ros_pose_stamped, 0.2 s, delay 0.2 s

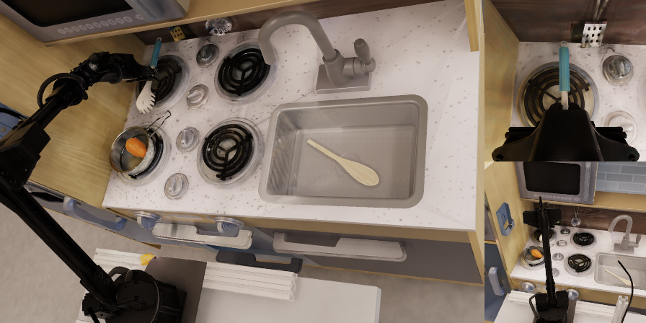R 432 133 137, 50 4 -86, 3 -100 -2, 9. Camera -7 -500 767, 32 49 -81, 17 -87 -46
pose: {position: {x: 0.4320, y: 0.1325, z: 0.1373}, orientation: {x: -0.965, y: -0.014, z: -0.260, w: 0.017}}
gripper: {position: 0.0093}

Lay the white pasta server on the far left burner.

pose: {position: {x: 0.4431, y: 0.1459, z: 0.1042}, orientation: {x: -0.967, y: -0.015, z: -0.252, w: 0.016}}
gripper: {position: 0.0000}
